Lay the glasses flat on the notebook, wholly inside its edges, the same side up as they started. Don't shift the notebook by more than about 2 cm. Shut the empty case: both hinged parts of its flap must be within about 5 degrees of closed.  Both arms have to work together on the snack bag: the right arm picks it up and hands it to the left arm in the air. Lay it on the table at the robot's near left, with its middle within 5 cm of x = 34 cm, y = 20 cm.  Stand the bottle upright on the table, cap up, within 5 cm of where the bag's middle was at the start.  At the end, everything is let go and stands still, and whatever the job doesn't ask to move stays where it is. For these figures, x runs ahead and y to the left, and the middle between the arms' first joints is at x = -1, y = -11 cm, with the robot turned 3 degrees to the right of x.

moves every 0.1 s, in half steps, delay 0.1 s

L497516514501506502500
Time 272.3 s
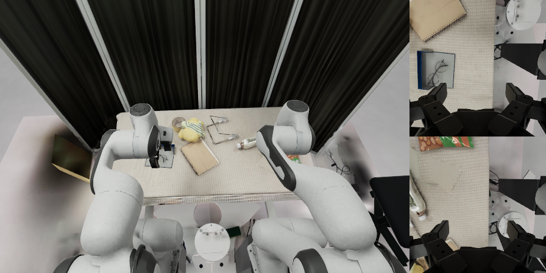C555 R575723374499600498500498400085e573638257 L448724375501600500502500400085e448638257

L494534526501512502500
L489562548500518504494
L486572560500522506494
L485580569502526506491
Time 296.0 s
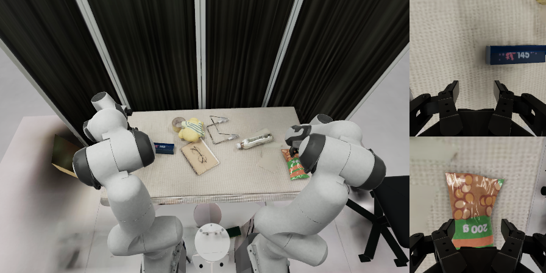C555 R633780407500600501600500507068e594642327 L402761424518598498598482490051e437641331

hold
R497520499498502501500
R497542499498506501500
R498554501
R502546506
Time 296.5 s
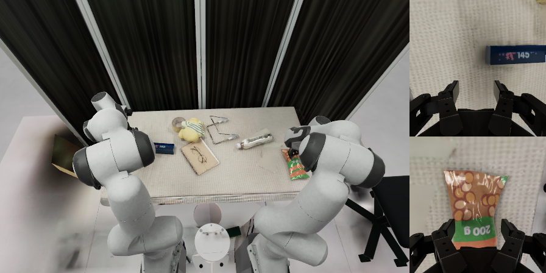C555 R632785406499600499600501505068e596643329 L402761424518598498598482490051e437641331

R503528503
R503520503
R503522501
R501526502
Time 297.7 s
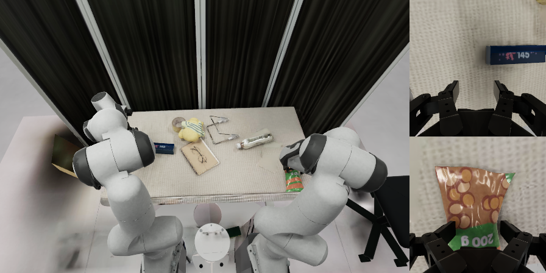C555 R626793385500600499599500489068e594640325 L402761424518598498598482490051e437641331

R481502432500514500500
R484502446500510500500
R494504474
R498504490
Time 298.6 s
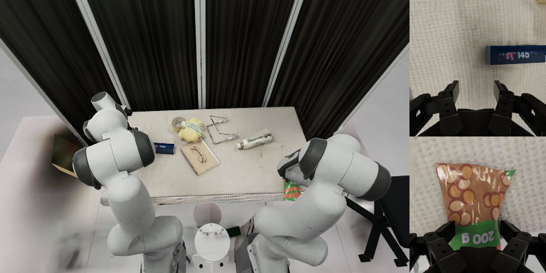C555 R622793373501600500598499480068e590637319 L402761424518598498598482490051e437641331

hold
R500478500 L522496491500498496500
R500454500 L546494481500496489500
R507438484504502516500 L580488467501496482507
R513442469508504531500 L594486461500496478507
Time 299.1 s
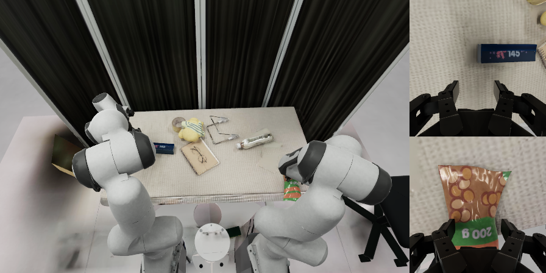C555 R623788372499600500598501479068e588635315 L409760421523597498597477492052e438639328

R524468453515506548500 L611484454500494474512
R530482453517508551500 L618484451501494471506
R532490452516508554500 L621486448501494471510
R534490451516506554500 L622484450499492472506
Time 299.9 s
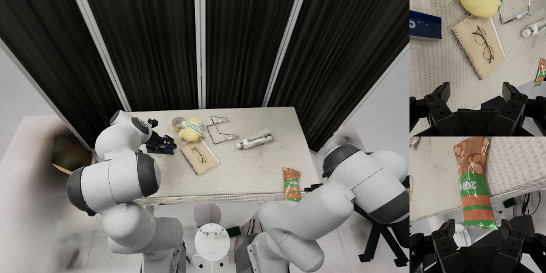C555 R633780351434571523567570477068e606641311 L460753402560580500580440501076e444632309

R483546505515500548500 L626496470501496476505
R472550516515500541500 L627498472501496476500
R464536523511500528500 L627502478502498478500
R461522520507500517500 L627504482502500480500
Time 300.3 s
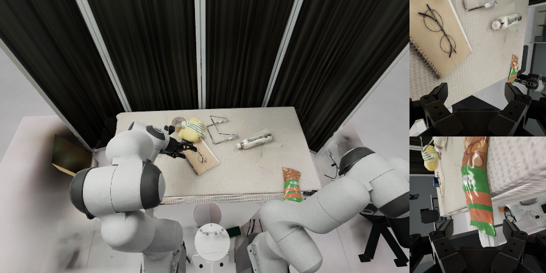C555 R628790351414542530539591486072e626656318 L487751395574567501567426502082e448631305

R462504518504500509500 L628510486501500480500
R462502518503500507500 L628512491501502480500
R480504508502500504460 L628514495501502482500
R493502503500500500460 L629512499501502482500
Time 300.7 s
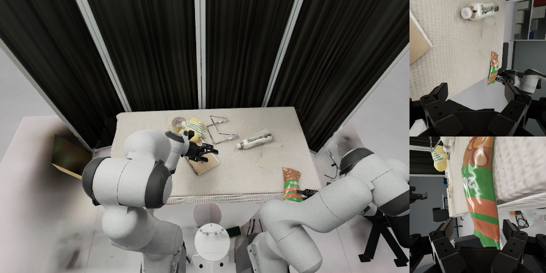C555 R620792355411534531532594489071e630661320 L515752391584554500554416502082e453632310

R504498500500500500460 L630514496502502484500
R503496501500500500460 L628514497501502482500
R501498502500500500460 L628514497501500482500
R501498502500500500460 L628514497501502482500
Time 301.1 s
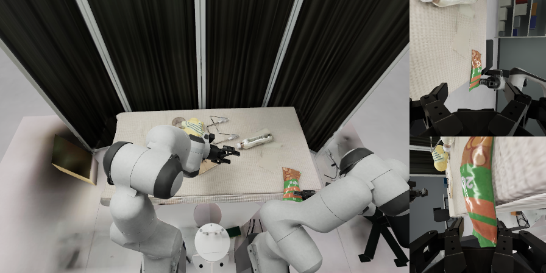C555 R620792355411534531532594489039e630661320 L543754389591542498542409500082e460636320

R500498500500500500466 L613514497500502485500
R500498500500500500475 L600512500499500487500
R500500500499500498483 L570510502501500491500
R500500500499500498486 L554508499501500493500
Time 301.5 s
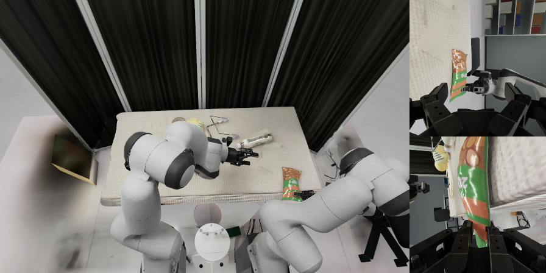C555 R620792355411534531532594489014e630661320 L567756388595531496531405500082e467642330

R500502500499500498487 L524506501
R500502500500500500487 L505504502
L496502502
hold
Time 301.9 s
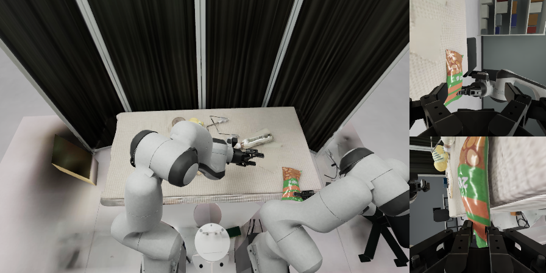C555 R620792355411534531532594489013e629660320 L572757388596529497529404500082e470645333

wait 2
R499478503
R499456507
R481430517501496508490
R462420522502492516489
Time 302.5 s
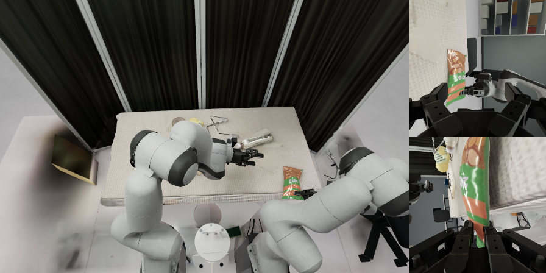C555 R619787356411533531531594489011e628658319 L571757388596529497529404500082e470645333

R436430533506486526490
R421438539508482531490
R413438546508482536490
R418440547508482536490
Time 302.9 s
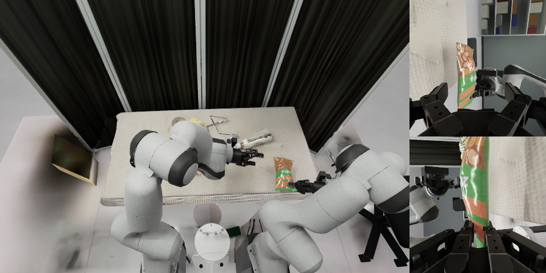C555 R605773363403514522513599495011e624656321 L571757388596529497529404499082e470645333

R424444536507488527490
R424450527504490520490
R424460514502496510490
R421464509
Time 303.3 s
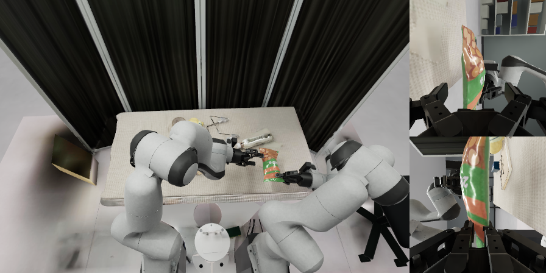C555 R588763370401496513495600499011e622656326 L571757388596529497529404499082e470645333

R436472502
R450476499
R478488500
R494494500
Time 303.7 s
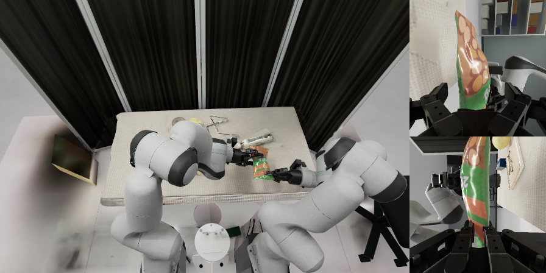C555 R576759371401495513495600499010e616651325 L571757388596529497529404499082e470645333

R503494501
R502492499
R500492500
R500492500
R500496500
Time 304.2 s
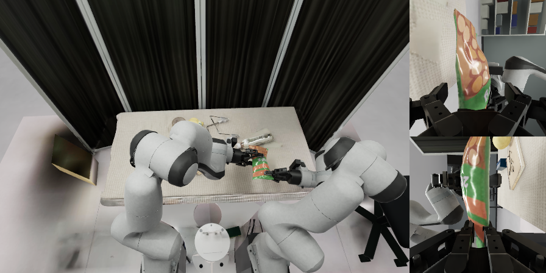C555 R575758371401495513495600499010e616651325 L571757388596529497529404499082e470645333

hold
hold
hold
L500500500500500500460
L500498500500500500460
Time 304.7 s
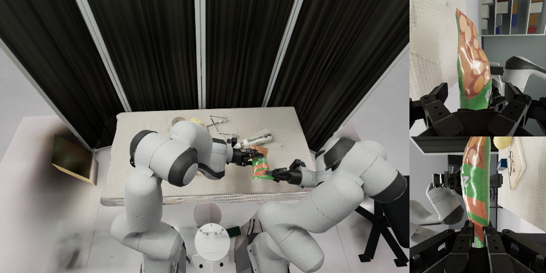C555 R575758371401495513495600500010e615651325 L571757388596529497529404499080e470645333

L500498500500500500460
L500500500500500500460
L500502500500500500460
L500500500500500500460
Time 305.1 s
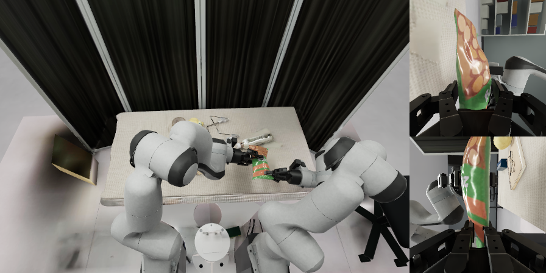C555 R575758371401495513495600500010e615651325 L571756388596529497529404499045e469644333

L500500500500500500460
L500502500500500500469
R502498499501500502540 L500504500500500500472
R503498501501500502540 L500504500501500502472
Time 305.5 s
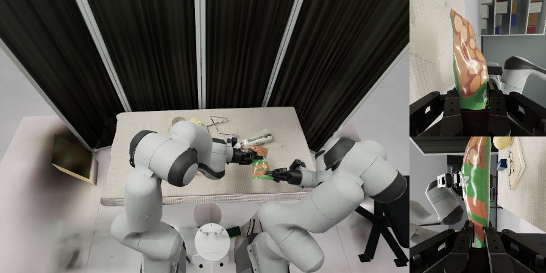C555 R575758371401495513495600500011e615651325 L572756388596529497529404499028e469644333

R503498501501500502540 L500504500501500502472
R503502501500500500540
R523504503497500497536 L475490502
R543506504493500494527 L449482502
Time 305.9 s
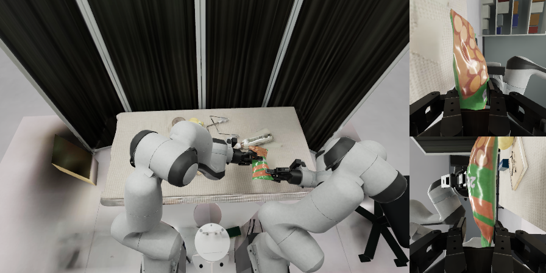C555 R576757371401494513494600500040e615650325 L571757388595530497530405499028e469644332

R537502532482502482520 L409476500
R516498560471506471511 L392478495499502503490
R489494583465506462500 L373492492499502507490
R479492585463506461500 L366502490499500509490
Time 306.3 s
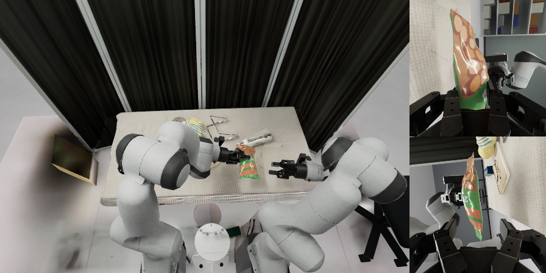C555 R582757380402512516509598484064e610646323 L552754389595532497532405499028e462639327

R485498580463508463500 L361510488499500509490
R490498580463510463500 L363512487499502509490
R490496580463512463500 L364512489499502509490
R487498579464512461500 L364512489499500509490
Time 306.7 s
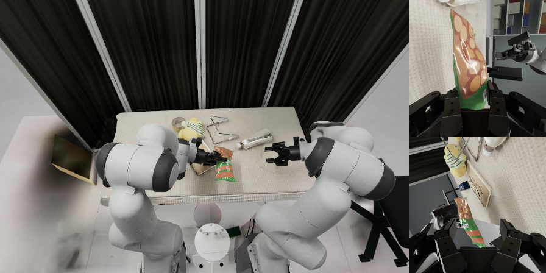C555 R578755397410542514532584457063e595639320 L522758387592539497539408499028e454636321

R486502571468514459500 L365512488501500508490
R487506568472516458500 L365512488502502510490
R485508558476520458500 L365514488500502511490
R484510556477522455500 L366514490500500511490
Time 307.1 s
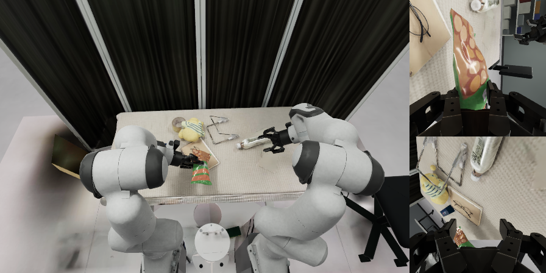C555 R575755412428569510548559435063e586636319 L492762385588547497547412498028e447635318

R484510550481522454505 L364512491499500509490
R483512548485522452505 L364512491499502509490
R484514541489524453505 L367518492499502509490
R486514538491524452500 L371520492499502509490
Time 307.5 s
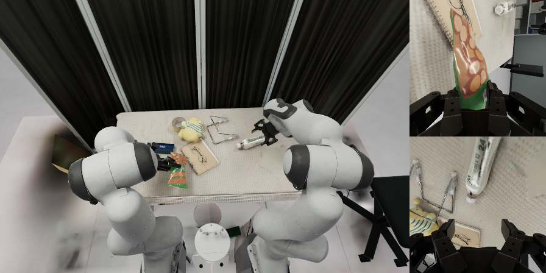C555 R570756423457590509551533421068e579635319 L463766383584554497554416499028e440635319

R484516535493524451500 L394528494
R484518535495522452500 L410532498501500502490
R483520533497524451500 L423544497
R484518530499524451500 L425548496
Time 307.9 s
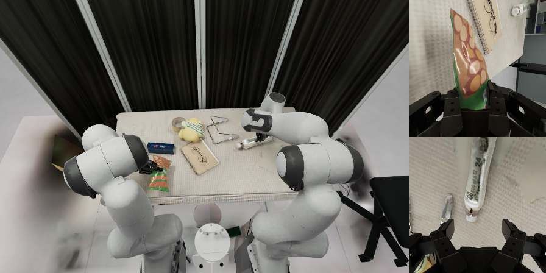C555 R566759429491599509544512411070e575636323 L440773381582557497557418498028e433640327

R484514528500524452506 L433544500
R481514527501522456506 L441542503
R491508521503512475500 L468532502
R500504511501502493500 L487526501
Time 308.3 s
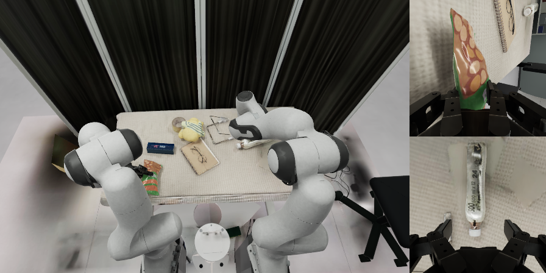C555 R562762433523597507532499405076e571639329 L427783380582557497557418498028e426647337

R508500503 L501510502
L500500506
R493502503 L500496504
R496502502 L502496504
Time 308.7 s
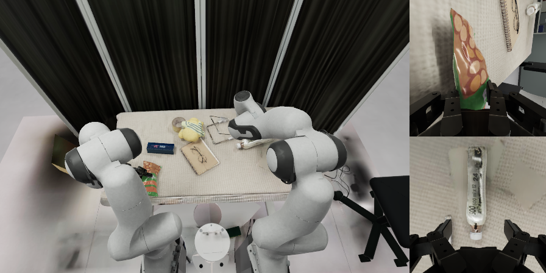C555 R563762434525597507531499405076e571640330 L426785380582557497557418498028e425649339

hold
hold
hold
hold
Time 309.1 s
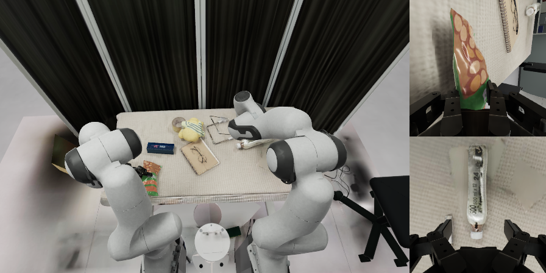C555 R563762434525597508531499405076e571640331 L426785381582557497557418498028e425649339

hold
R513518505 L502506499500500515518
R526534511 L504512500500500530518
R544554517 L508512499501502539527
R547560520 L505512496502502536519
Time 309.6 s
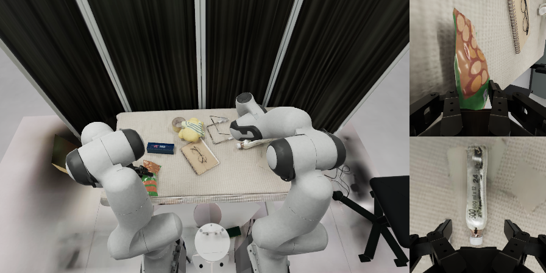C555 R566767435524597507531499405076e572642333 L426786381574568498568426498039e429645335

R547560520 L493514494501500534520
R544560519 L491512495499500535511
R534556514 L473506498500500522510
R524552512 L453504502499502509500
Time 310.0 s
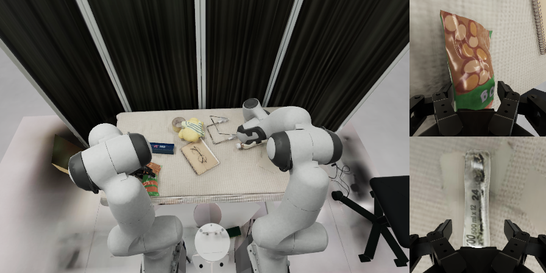C555 R576780438524597507531499405076e575648342 L425788381555583498583445497063e435640329

R513546510 L431496500
R512544508 L434490501
R509536505 L452454505
R506528504 L460426501
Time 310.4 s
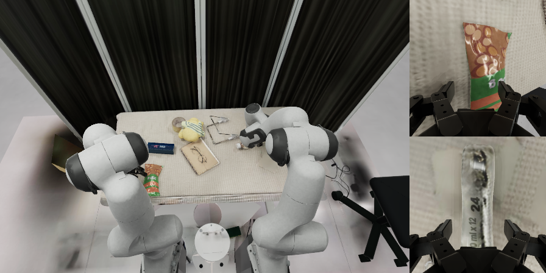C555 R579790439524597507531499405076e576653348 L413786381553585498585447497064e433640328

R504510505502500499460 L463404500
R502500504502500499460 L464408497
R501498502501500497460 L473434498
R500498500499500498460 L481452501
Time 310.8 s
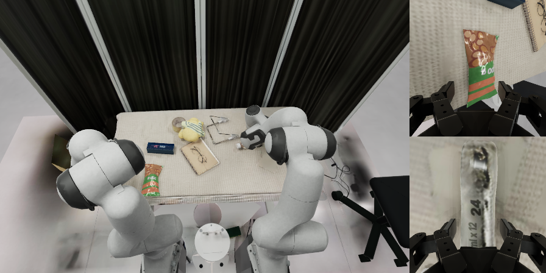C555 R580793440524597508531500405060e576654349 L406768382553584498584447497064e433636317

R500498500499500498460 L491480499
R500498500500500500460 L495496498
R499500498500500500460 L499504498
R499500498500500500460 L499504498
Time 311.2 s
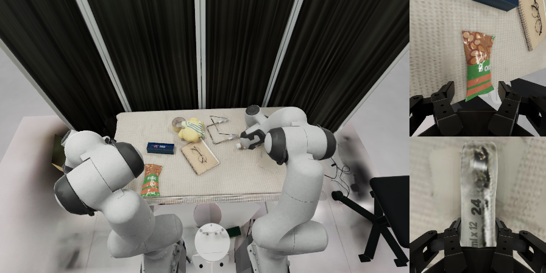C555 R580792440524597508531500405043e576654349 L404763382554584498584446497064e434635314

R500498500500500500460
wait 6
R501478497499502503490
R503454497500502506490
R516434487499504524490
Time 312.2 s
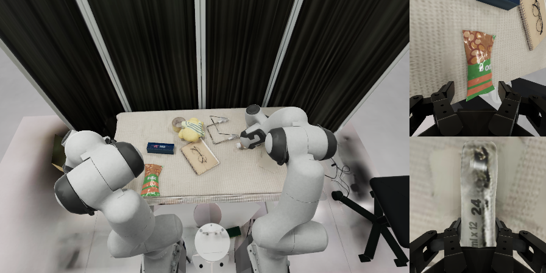C555 R580790440523597508530500405043e577653347 L404764381553585497585447497064e433635314

R526432474495508541490
R539436469493510552490
R535434470494510554490
R528438469495508556490
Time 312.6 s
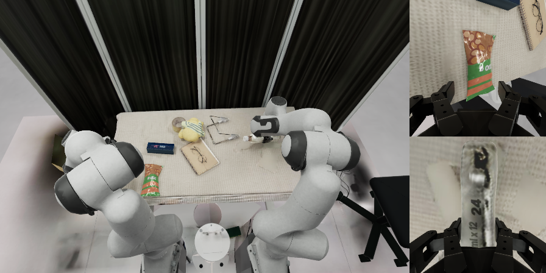C555 R587775435495600504523505403043e586645337 L404764381553585497585447497064e433635314

R534442467497508555490
R545452467497510555490
R548460463497510555490
R554472458496510554490
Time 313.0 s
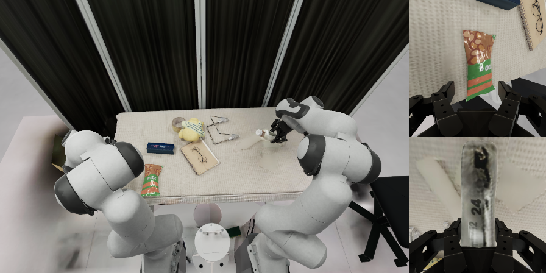C555 R595764427456590503512509401043e596643329 L404764381553585497585447497064e433635314

R561482458496512554490
R567492453494510554490
R573496453497510555490
R575498452496510554490
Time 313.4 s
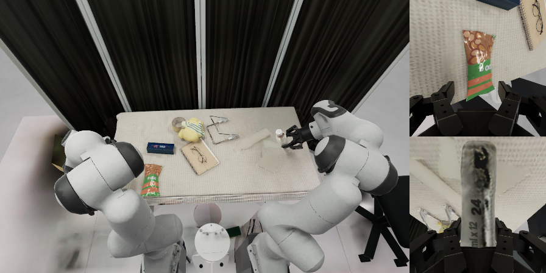C555 R608760416425565505500507400043e610648326 L404764381553585497585447497064e433635314

R575498452496512554490
R570500454497510551490
R569504457496510549490
R544526475497506529490
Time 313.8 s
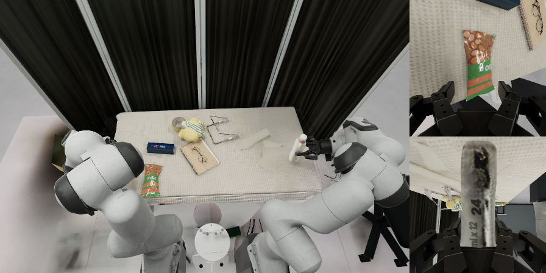C555 R624760404406532511489502401043e627662325 L404764381553585497585447497064e433635314

R519542494500502511490
R497538508
R497528503
R506524500
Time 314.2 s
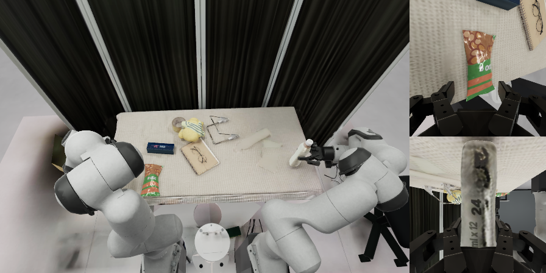C555 R627766402403523513487500401043e635671326 L404764381553585497585447497064e433635314

R506522498
R503514501
R503506501
R503506501
